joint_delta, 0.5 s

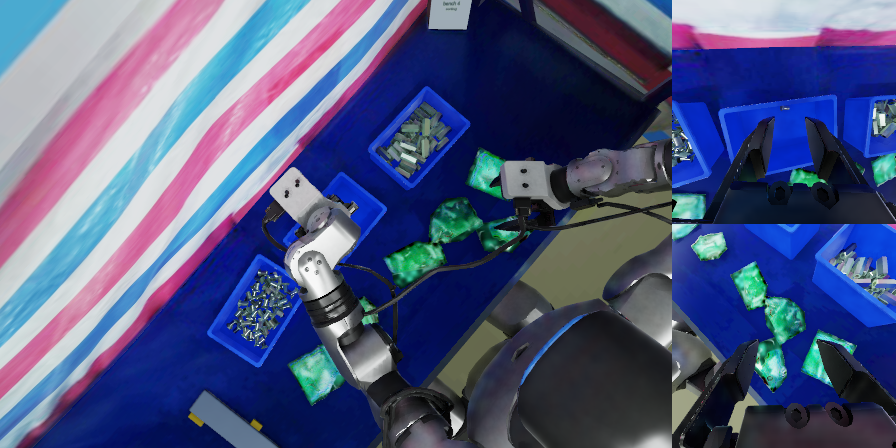R joints -9 -109 54 -35 69 -7 9, 159 -183 80, 35 49 -80, 71 -69 -11, 63. L joints -66 6 -4 33 -94 71 83, 348 10 78, 32 -18 -93, -3 -98 18, 33. Camera 236 95 890, 10 -10 -99, -72 -70 0

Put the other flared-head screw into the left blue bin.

R586466599486401337436505 L497498494499504504496499
